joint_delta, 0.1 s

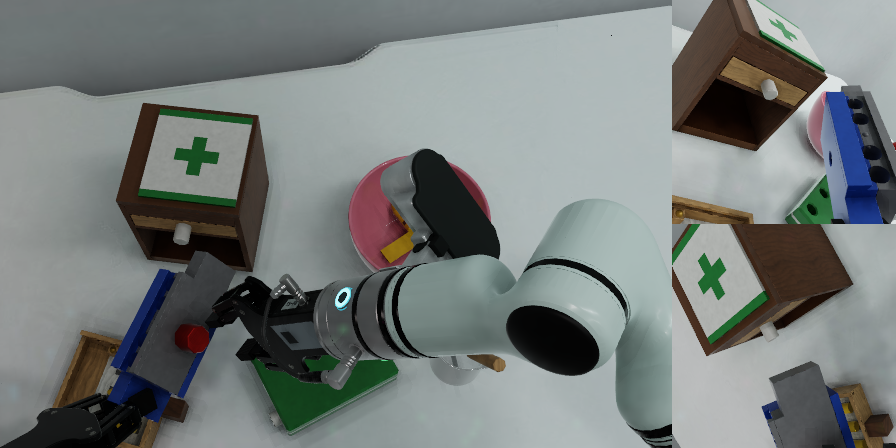R joints 21 123 -111 -107 35 76 88, 313 43 170, 29 59 -76, -62 -49 -62, 32. L joints 11 -106 94 73 76 65 -117, 284 141 128, 45 -78 -44, -47 -62 63, 19. Camera 96 1 806, 42 -8 -90, -18 -98 0

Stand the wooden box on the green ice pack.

R540469439505491480468501 L611459460562499462691481
